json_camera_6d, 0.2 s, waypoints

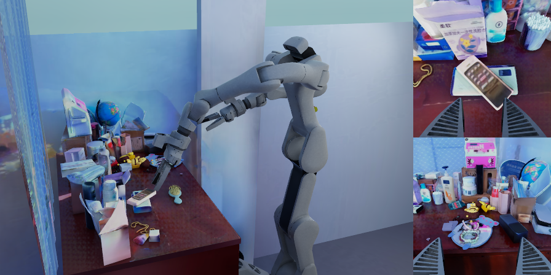R -14 -65 2180, -88 45 -16, -32 -31 89, 118. L -209 194 1720, -46 88 12, -24 -25 94, 63. Camera 853, 0 -94 -34
{"right": {"position": [-0.014, -0.065, 2.180], "rotation": [-0.353, -0.835, -0.422, -0.323, -0.314, 0.893], "gripper": 0.118}, "left": {"position": [-0.209, 0.194, 1.720], "rotation": [-0.854, -0.402, -0.331, -0.245, -0.252, 0.936], "gripper": 0.063}}

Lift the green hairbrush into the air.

{"right": {"position": [-0.014, -0.065, 2.180], "rotation": [-0.353, -0.835, -0.422, -0.323, -0.314, 0.893], "gripper": 0.118}, "left": {"position": [-0.197, 0.189, 1.717], "rotation": [-0.902, -0.422, -0.090, 0.006, -0.223, 0.975], "gripper": 0.063}}
